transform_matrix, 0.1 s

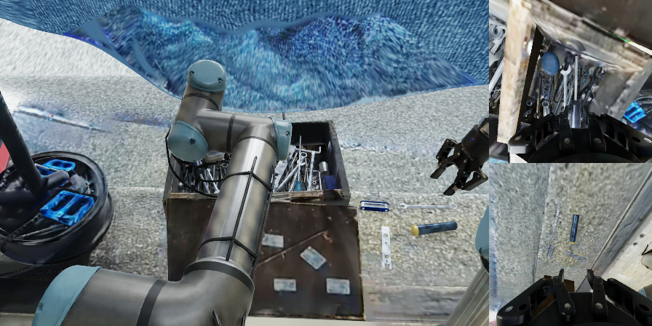R 471 -444 220, 2 43 -90, -100 3 0, 54. L 677 134 275, 20 10 -98, -8 99 8, 35. Camera -93 263 1097, 65 -21 -73, -31 -95 0
right matrix: -0.028 -0.999 0.016 0.471 -0.901 0.032 0.434 -0.444 -0.434 -0.002 -0.901 0.220; gripper: 0.054
left matrix: -0.977 -0.075 0.199 0.677 -0.057 0.994 0.096 0.134 -0.205 0.082 -0.975 0.275; gripper: 0.035

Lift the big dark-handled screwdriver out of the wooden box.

right matrix: 0.036 -0.999 -0.013 0.474 -0.898 -0.038 0.439 -0.396 -0.439 -0.004 -0.898 0.311; gripper: 0.053
left matrix: -0.978 -0.075 0.197 0.678 -0.057 0.994 0.097 0.135 -0.203 0.083 -0.976 0.271; gripper: 0.000
